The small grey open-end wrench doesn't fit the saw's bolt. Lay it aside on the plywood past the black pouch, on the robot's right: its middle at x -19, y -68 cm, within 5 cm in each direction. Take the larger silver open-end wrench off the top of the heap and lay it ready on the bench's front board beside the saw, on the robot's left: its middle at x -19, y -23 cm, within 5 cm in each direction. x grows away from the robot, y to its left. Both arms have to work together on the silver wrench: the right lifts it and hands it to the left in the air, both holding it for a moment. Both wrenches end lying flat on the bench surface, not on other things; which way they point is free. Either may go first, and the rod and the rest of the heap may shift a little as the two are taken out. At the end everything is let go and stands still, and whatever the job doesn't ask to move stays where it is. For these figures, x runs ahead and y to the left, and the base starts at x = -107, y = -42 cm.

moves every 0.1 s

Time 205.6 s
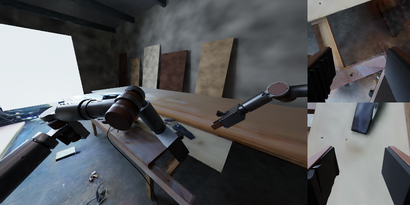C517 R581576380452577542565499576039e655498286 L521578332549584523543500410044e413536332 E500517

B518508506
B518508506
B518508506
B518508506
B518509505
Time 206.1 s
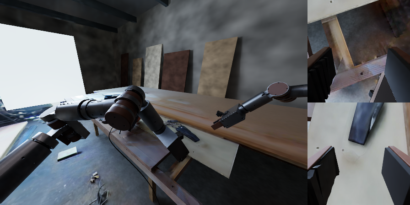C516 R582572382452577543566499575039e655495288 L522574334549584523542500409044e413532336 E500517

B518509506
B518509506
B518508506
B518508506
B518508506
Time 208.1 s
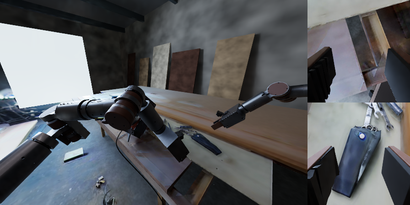C517 R578577378452577543566499575039e651500284 L518579330549584523543500409044e410537331 E500517

B518508506
B518508506
B518509506
B518509506
B518509506
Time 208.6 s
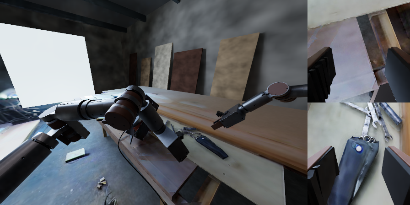C517 R581576381452577543566499575039e655498286 L522578333549584523542500409044e413536334 E500517

B518508506
B518508506
B518508506
B518508506
B518508506
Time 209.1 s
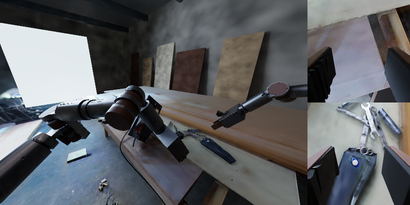C517 R583576379451577542565499576039e658498285 L524578330549584523543500410044e416536330 E500517

B518508506
B518509506
B518509506
B518509506
B518508506
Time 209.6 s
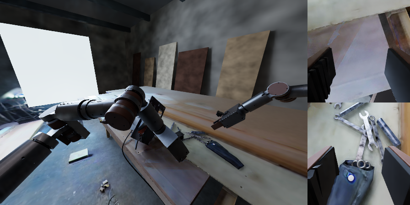C517 R583574382452577542565499576039e657496288 L524576333549584523543500410044e415534333 E500517

B518508506
B514506504
B509504503
B505503502
hold
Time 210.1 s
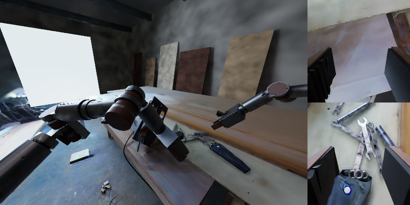C516 R583574380452577542565499576039e656497288 L523576332549584523543500410044e415534333 E500517

hold
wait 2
R497504503499498498500e496501508
R492518510495493492500e488508529
R488535518492489486500e479519552
R488548524489488483500e473531565
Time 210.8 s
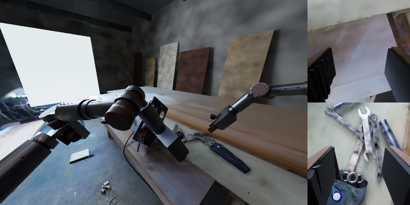C516 R580584386459586531556497583039e651502300 L523576332549584523543500410044e415534333 E500517

R493555523487490483500e471539565
R499552519488494487500e476540553
R501536511492497492500e485529533
R500515504497499497500e494512513
R499503501
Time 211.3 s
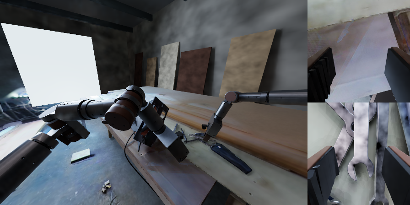C517 R581606390473595515548500588039e643519318 L524579330549584523543500410044e416537331 E500517

hold
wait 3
R501503499498501498500
R502507499497501495500
R500506500498501496500
R499505500
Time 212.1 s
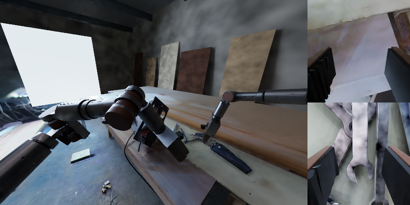C517 R581606390477596513550500587039e640519319 L524579330549584523543500410044e416537331 E500517

R500504500
R500502500
R500501500500500500461
R501500500500500500461
R500499500500500500475
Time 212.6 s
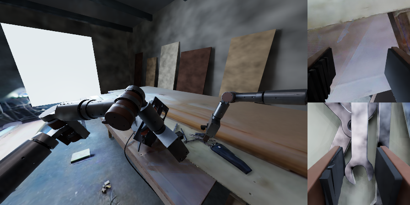C517 R581607390478597513550500587026e640519319 L524579330549584523543500410044e416537331 E500517

R500500500500500500475
R500500500500500500475
R500494500
R500488500
R500491500
R500490500
R500487500
R499485501
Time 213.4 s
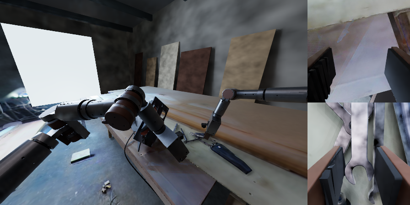C517 R581603390478597512550500586026e639518318 L524579330549584523543500410044e416537331 E500517

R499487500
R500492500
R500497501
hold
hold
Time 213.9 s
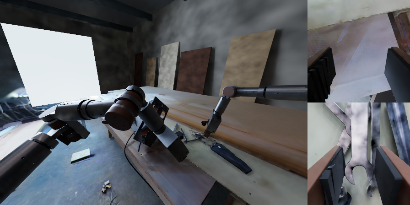C517 R581600390478597513550500586026e639516318 L524579330549584523543500410044e416537331 E500517

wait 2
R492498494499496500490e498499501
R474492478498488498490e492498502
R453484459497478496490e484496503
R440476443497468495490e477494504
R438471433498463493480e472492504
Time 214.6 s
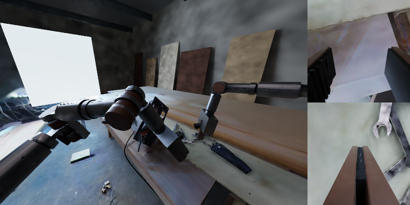C517 R564594374481598502521503598000e633515319 L524579330549584523543500410044e416537331 E500517

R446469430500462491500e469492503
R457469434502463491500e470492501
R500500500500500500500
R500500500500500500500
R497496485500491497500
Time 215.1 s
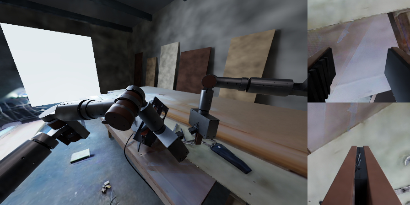C517 R551585352492600496481503598000e625515321 L524579330549584523543500410044e416537331 E500517

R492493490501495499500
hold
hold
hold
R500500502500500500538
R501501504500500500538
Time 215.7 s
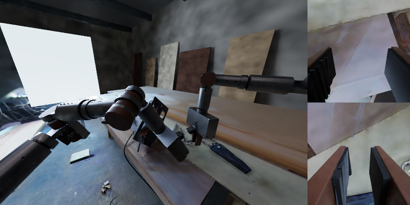C517 R549584352492600497478502598028e623513320 L524579330549584523543500410044e416537331 E500517

R500501503500500500521
R500500502
R501500503
R501500504
R500501503
